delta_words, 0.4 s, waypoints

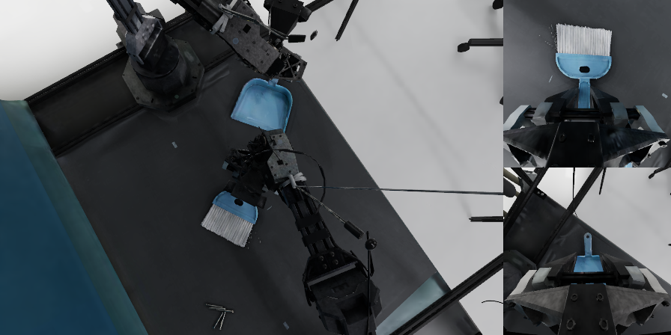R 61 672 385, 17 88 45, 93 1 -36, 51. L -12 768 90, -27 89 -37, -90 -10 43, 23. Camera 792, 0 98 18, 100 0 0

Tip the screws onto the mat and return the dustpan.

R left 1 tipaway 0 open 1 L right 4 down 11 near 1 tipnear 1 tipright 1 close 23
